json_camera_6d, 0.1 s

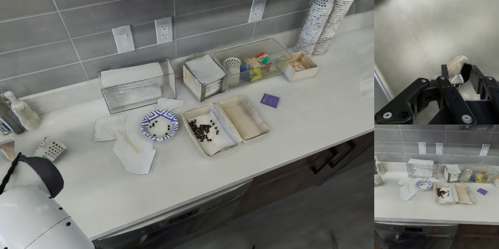R -757 289 960, -2 77 63, -99 -9 8, 35. Camera 998, 0 -60 -80
{"arm": {"position": [-0.757, 0.289, 0.960], "rotation": [-0.119, 0.625, -0.771, -0.993, -0.091, 0.079], "gripper": 0.035}}

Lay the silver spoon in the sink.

{"arm": {"position": [-0.760, 0.288, 0.968], "rotation": [-0.109, 0.656, -0.747, -0.994, -0.084, 0.071], "gripper": 0.059}}
